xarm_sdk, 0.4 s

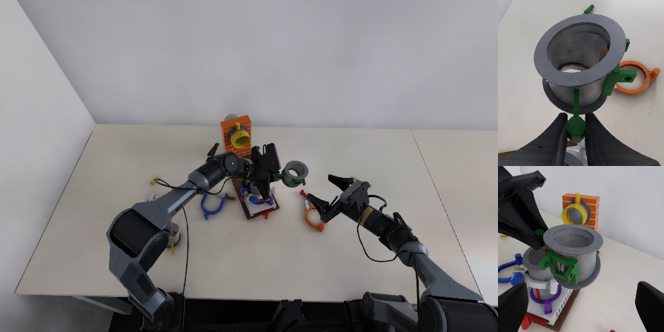R 296 -158 226, 71 67 -22, 69 -73 -1, 86. L 345 -28 211, 32 -65 -69, -95 -23 -21, 13. Camera -117 41 929, 57 2 -82, 3 -100 0
right.set_servo_cartesian([296.3, -157.9, 226.2, -178.2, -77.1, 41.6])
right.set_gripper_position(744)
left.set_servo_cartesian([344.6, -27.8, 211.0, -162.9, -43.7, -88.1])
left.set_gripper_position(111)

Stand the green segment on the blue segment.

right.set_servo_cartesian([296.9, -117.0, 177.8, -177.2, -75.4, 49.0])
right.set_gripper_position(747)
left.set_servo_cartesian([342.1, 41.4, 205.3, -177.0, -42.9, -70.9])
left.set_gripper_position(0)
